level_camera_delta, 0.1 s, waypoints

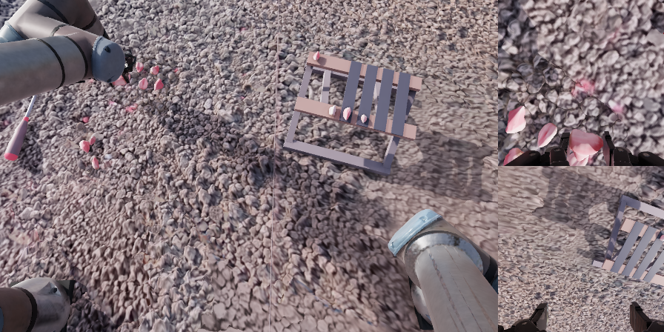R 523 346 332, -4 88 47, -100 -1 -5, 87. L -365 708 521, 0 100 0, -95 0 -32, 38. Camera 764, 1 94 34, 100 -1 0

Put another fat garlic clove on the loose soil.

R500500500500500500501 L499500498499500500462
